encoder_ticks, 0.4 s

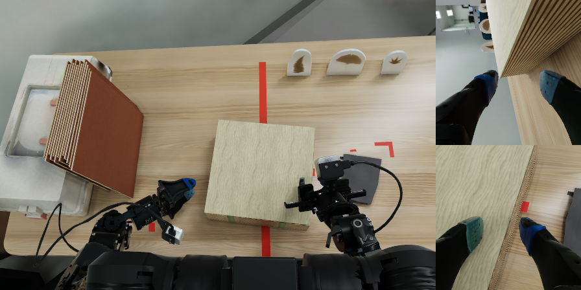R joints -23 21 -18 104 21 -8 -27, 250 -113 96, 70 22 -68, 19 -98 -12, 35. L joints -2 -37 31 44 53 44 -55, 244 159 77, 53 -81 -25, -13 22 -97, 44. Camera 1 5 928, 37 10 -92, 2 -99 -11
1790,2289,1844,3228,2286,1957,1746,35,2025,1626,2403,2553,2648,2547,1422,44

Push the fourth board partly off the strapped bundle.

1793,2290,1848,3231,2286,1955,1757,34,2025,1626,2403,2553,2648,2547,1422,44
